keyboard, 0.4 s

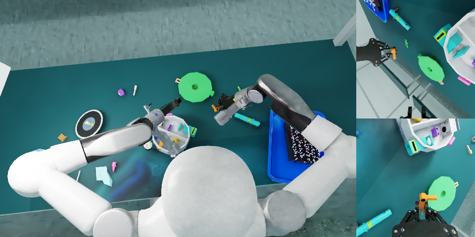R 170 1075 469, -45 88 14, -62 -42 66, 11. L -19 1003 463, 49 54 68, -72 70 -3, 21. Camera 1260, -1 93 36, 100 1 0

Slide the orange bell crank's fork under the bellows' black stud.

R> a45 r9 w8 k1 e2 j3 x11 L> x1
